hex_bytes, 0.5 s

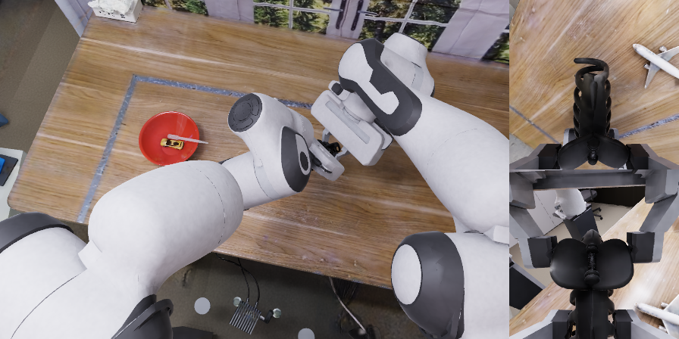R 175 833 362, -47 70 -53, -52 26 81, 29. L 139 795 351, 55 82 14, -55 23 80, 47. Camera 1022, 0 94 35, 100 0 0

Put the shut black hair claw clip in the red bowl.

7FD7ED7FE8057F1809B5F7FD7FB8087FD80E7E90C6
